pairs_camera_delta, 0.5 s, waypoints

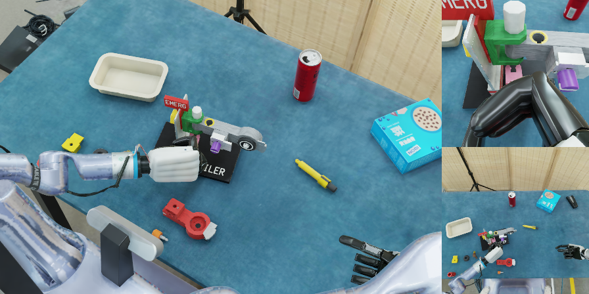R 235 179 1038, -62 -68 39, 29 27 92, 43, tips -25 91 118, -43 123 140, -31 76 72, -48 78 65, -63 79 55. L -68 6 1239, 22 -19 96, 95 25 -17, 17, tips 8 96 110, 30 110 137, 28 79 84, 44 75 72, 59 76 62. Camera 1135, 0 -55 -83

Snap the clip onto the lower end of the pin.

R: grip=+7 thumb thumb_x=+0 thumb_y=+0 thumb_z=-1 index index_x=+0 index_y=-1 index_z=+0 | L: position x=+3 y=-8 z=+7 rotation rx=-0.4 ry=+0.6 rz=+1.5 grip=-17 thumb thumb_x=+0 thumb_y=+0 thumb_z=+0 index index_x=+0 index_y=+1 index_z=+0 little little_x=+0 little_y=+0 little_z=+0
